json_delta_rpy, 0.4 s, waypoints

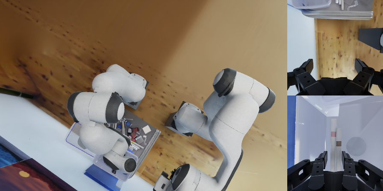R 468 -66 48, 33 -24 -91, -94 -3 -33, 31. L 340 224 318, 4 1 -100, -100 4 -4, 85. Camera 139 -35 1259, -14 -8 -99, -49 87 0

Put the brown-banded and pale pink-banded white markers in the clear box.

{"right": {"position": {"x": 9.9, "y": 1.8, "z": -6.5}, "rotation": {"roll": 0.1, "pitch": -1.2, "yaw": 0.0}, "grip": 0.45}}
